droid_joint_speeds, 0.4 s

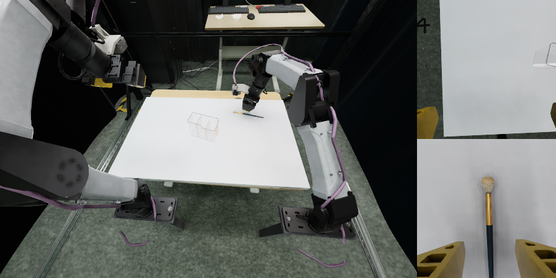R joints 18 147 137 -73 -13 -59, 486 -85 55, 5 26 -97, 98 -22 -1, 41. L joints 13 78 98 -83 7 11, 279 326 313, 46 -1 -89, 0 -100 1, 93. Camera -87 34 563, 58 8 -81, 8 -100 -4

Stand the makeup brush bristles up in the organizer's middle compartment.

[0.06, 0.13, 0.05, 0.08, 0.00, 0.07, 0.68, 0.00, 0.02, 0.02, -0.01, -0.01, 0.00, 0.00]
